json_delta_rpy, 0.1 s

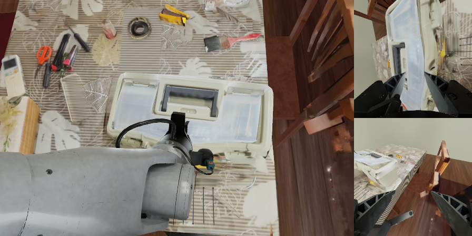R 256 -395 266, 77 31 -56, 39 -92 3, 78. L 346 52 218, 57 -7 -82, -81 11 -58, 41. Camera 161 10 859, 33 7 -94, 2 -100 -6

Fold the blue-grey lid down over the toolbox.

{"left": {"position": {"x": -5.1, "y": 0.8, "z": -1.6}, "rotation": {"roll": -0.2, "pitch": 0.3, "yaw": 0.0}, "grip": 0.53}}
